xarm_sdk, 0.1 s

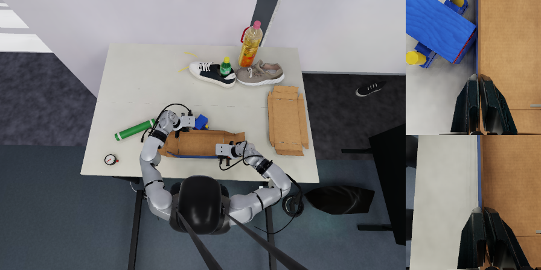R 239 -77 52, -3 59 -81, 100 4 0, 2. L 361 83 49, 1 -48 -88, -100 -3 0, 3. Camera 14 4 1000, 33 0 -95, 6 -100 2
right.set_servo_cartesian([238.8, -77.2, 52.0, -179.7, -36.3, 92.2])
right.set_gripper_position(25)
left.set_servo_cartesian([361.2, 83.1, 48.9, 179.8, -28.8, -88.0])
left.set_gripper_position(26)

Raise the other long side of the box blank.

right.set_servo_cartesian([239.1, -77.2, 52.0, -179.7, -36.3, 92.2])
right.set_gripper_position(0)
left.set_servo_cartesian([361.8, 83.6, 47.2, 179.8, -28.4, -88.0])
left.set_gripper_position(159)
